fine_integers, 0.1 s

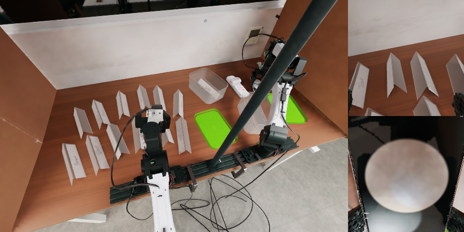R 416 -511 47, -4 3 -100, -44 -90 -1, 72. L 240 219 182, 99 -12 -10, -14 -98 -17, 90. Camera -168 234 667, 59 -16 -79, -26 -96 0
41554,-51116,4688,-30407,6995,760,7169,23958,21868,18182,-22810,3387,-20891,8960

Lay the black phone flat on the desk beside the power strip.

41758,-51801,6059,-30533,7023,224,6460,23957,21866,18204,-22803,3387,-20900,8960
